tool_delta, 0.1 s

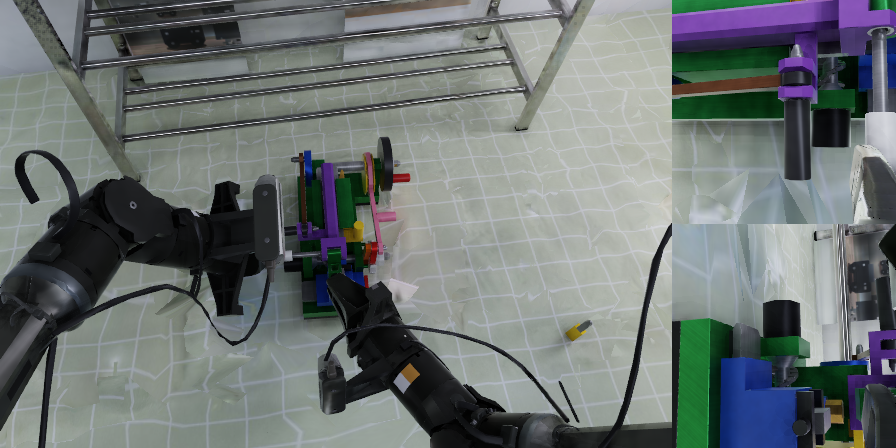R 4 563 222, -55 22 81, -1 -97 26, 11. L -79 550 256, 48 84 25, 7 25 -97, 11. Camera 676, 0 88 48, 100 0 0

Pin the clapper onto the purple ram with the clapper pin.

R500500500500500500489 L500500500500500500489
